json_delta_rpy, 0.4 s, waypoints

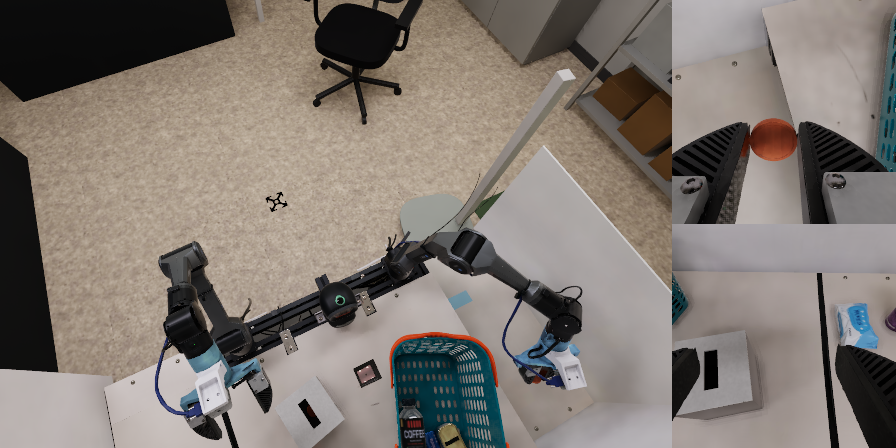R 210 -274 491, 78 4 -62, 4 -100 -1, 93. L 439 418 317, 46 -17 -87, -27 -96 4, 31. Camera 247 -72 1352, -38 18 -91, 43 90 0

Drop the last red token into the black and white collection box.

{"right": {"rotation": {"roll": -0.1, "pitch": 0.0, "yaw": 0.0}}, "left": {"position": {"x": -19.1, "y": -117.8, "z": 109.6}, "rotation": {"roll": -2.6, "pitch": -16.7, "yaw": -13.5}, "grip": 0.27}}
